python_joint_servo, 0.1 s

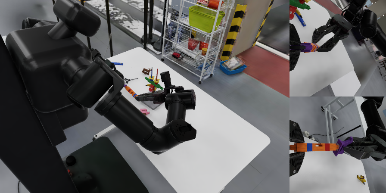R joints -38 -42 55 -94 -34 21 73, 319 -11 131, -42 82 -40, 89 28 -35, 16. L joints 19 21 9 -113 -1 -25 -79, 298 104 163, 17 -93 -32, -89 -1 -46, 7. Camera -163 -689 924, 45 57 -69, 79 -61 1
right.servo_j([-0.666, -0.727, 0.966, -1.638, -0.592, 0.372, 1.279])
right.gripper.move(0.016)
left.servo_j([0.334, 0.366, 0.154, -1.968, -0.020, -0.434, -1.376])
left.gripper.move(0.007)

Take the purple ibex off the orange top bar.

right.gripper.move(0.000)
left.servo_j([0.366, 0.386, 0.151, -2.040, 0.022, -0.229, -1.362])
left.gripper.move(0.000)
